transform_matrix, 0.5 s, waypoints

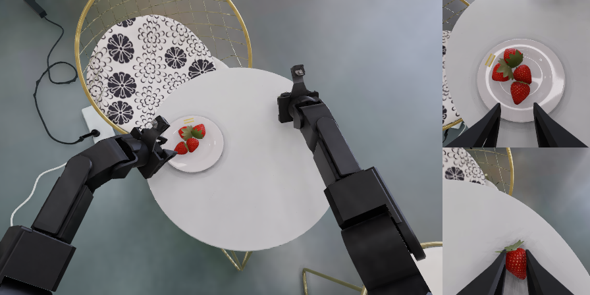R 691 -200 23, 73 12 -67, 16 -99 -1, 22. L 543 114 61, 41 -60 -69, -83 -56 -1, 39. Camera 192 30 851, 40 -5 -91, -6 -100 3
right matrix: 0.666 0.158 0.729 0.691 0.102 -0.987 0.121 -0.200 0.739 -0.006 -0.674 0.023; gripper: 0.022
left matrix: 0.379 -0.831 0.407 0.543 -0.576 -0.556 -0.599 0.114 0.724 -0.007 -0.690 0.061; gripper: 0.039

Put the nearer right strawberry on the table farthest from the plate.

right matrix: 0.667 0.178 0.723 0.687 0.121 -0.984 0.130 -0.187 0.735 0.001 -0.678 0.023; gripper: 0.046
left matrix: 0.382 -0.832 0.403 0.546 -0.574 -0.555 -0.602 0.108 0.724 -0.002 -0.690 0.059
